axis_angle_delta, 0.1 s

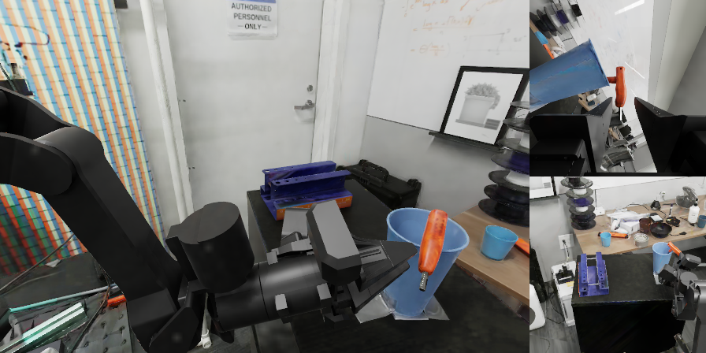R 448 -187 142, 90 -39 22, -33 -24 91, 32. Camera 227 -304 337, 43 80 -43, 88 -48 -1

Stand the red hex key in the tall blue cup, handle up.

position: 2.1 -0.9 0.5; rotation: -0.08 -0.99 0.15 0.8; gripper: 3.2
